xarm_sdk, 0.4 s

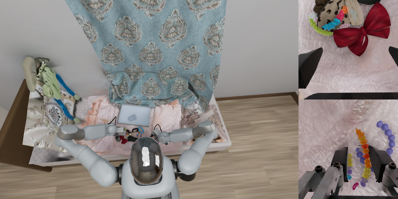R 356 -89 14, 27 19 -94, 60 -80 1, 30. L 396 247 73, 13 -9 -99, -99 6 -13, 95. Camera -99 -12 1493, 53 -3 -85, -8 -100 -1
right.set_servo_cartesian([355.9, -89.0, 14.1, 179.4, -19.6, 37.0])
right.set_gripper_position(261)
left.set_servo_cartesian([395.9, 246.8, 72.7, -172.2, -4.7, -94.3])
left.set_gripper_position(819)

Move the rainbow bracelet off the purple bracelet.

right.set_servo_cartesian([341.9, -76.1, 55.5, 179.6, -20.0, 37.2])
right.set_gripper_position(164)
left.set_servo_cartesian([396.0, 246.6, 72.6, -172.2, -4.7, -94.3])
left.set_gripper_position(824)
